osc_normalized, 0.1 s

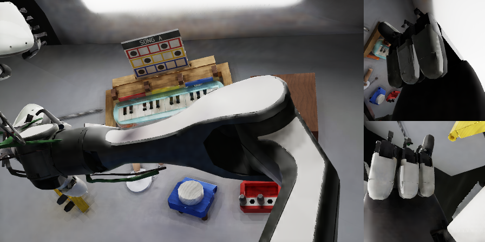R 340 221 103, -30 16 -94, -57 -82 4, 88, tips 33 132 71, 39 15 80, 22 76 5, 36 77 -8, 48 76 -26. L 520 358 191, -1 -1 -100, 83 -55 0, 31, tips 37 -95 65, 37 -37 68, 23 -70 6, 37 -68 -8, 51 -65 -21. Camera 6 -211 719, 56 29 -77, 20 -96 -22

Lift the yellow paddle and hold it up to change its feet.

[0.000, 0.016, -0.007, -0.003, -0.048, 0.038, -1.00, 0.000, 0.000, 0.000, 0.000, 0.000, 0.000, 0.000, 0.000, 0.000, 0.000, 0.000, 0.000, 0.000, 0.000, 0.000, 0.000, 0.000, 0.000, 0.000, 0.000, 0.000, 0.22, 0.000, 0.000, 0.000, 0.000, 0.000, 0.000, 0.000, 0.000, 0.000, 0.000, 0.000, 0.000, 0.000, 0.000, 0.000]
